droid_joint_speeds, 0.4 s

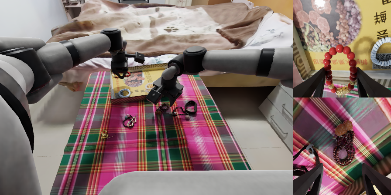R joints -66 31 -73 -96 -19 8 -75, 487 -25 43, 0 0 -100, 65 76 0, 56. L joints -62 29 -56 -73 -16 35 -69, 639 174 77, 19 0 -98, -98 -7 -19, 44. Torso joints 280. Base. Camera 65 62 489, 70 -1 -71, -1 -100 0

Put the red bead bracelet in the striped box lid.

[0.00, -0.01, 0.00, 0.00, 0.00, 0.02, 0.00, 0.36, 0.03, -0.02, 0.00, 0.03, -0.02, -0.02, 0.00, 1.00, 0.000, 0.000, 0.000, 0.000]
